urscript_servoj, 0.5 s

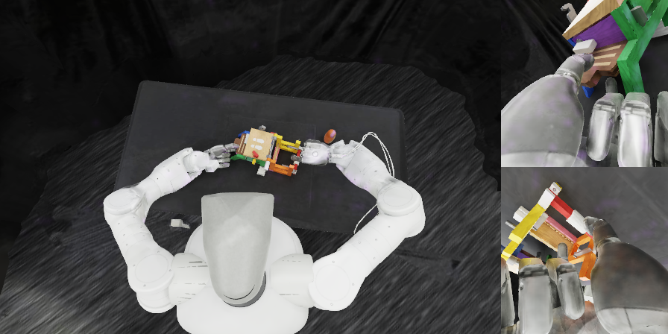R joints 87 -50 -38 74 -130 -50 25, 458 -219 84, 33 25 -91, -24 -91 -33, 40, tips -48 -71 200, -46 -120 200, -24 -78 98, -3 -82 92, 18 -87 80. L joints 60 -39 -5 72 25 -5 -22, 504 45 58, 25 -97 1, 0 -1 -100, 33, tips -46 73 197, -46 115 198, -25 75 101, -5 78 96, 15 80 86. Camera 42 -27 1288, 30 1 -96, 2 -100 -1
servoj([1.5159, -0.8754, -0.6579, 1.2884, -2.2776, -0.8754, 0.4379]) # right
rq_move(147) # right
set_thumb([-0.048, -0.071, 0.200]) # right
set_index([-0.046, -0.120, 0.200]) # right
set_middle([-0.024, -0.078, 0.098]) # right
set_ring([-0.003, -0.082, 0.092]) # right
set_little([0.018, -0.087, 0.080]) # right
servoj([1.0454, -0.6788, -0.0848, 1.2532, 0.4374, -0.0855, -0.3810]) # left
rq_move(166) # left
set_thumb([-0.046, 0.073, 0.197]) # left
set_index([-0.046, 0.115, 0.198]) # left
set_middle([-0.025, 0.075, 0.101]) # left
set_ring([-0.005, 0.078, 0.096]) # left
set_little([0.015, 0.080, 0.086]) # left

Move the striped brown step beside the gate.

rq_move(140) # right
set_thumb([-0.048, -0.072, 0.200]) # right
set_index([-0.045, -0.119, 0.200]) # right
servoj([1.0816, -0.6518, -0.1407, 1.2363, 0.4813, -0.0838, -0.3578]) # left
rq_move(188) # left
set_thumb([-0.045, 0.075, 0.197]) # left
set_index([-0.045, 0.112, 0.197]) # left
set_little([0.015, 0.081, 0.086]) # left
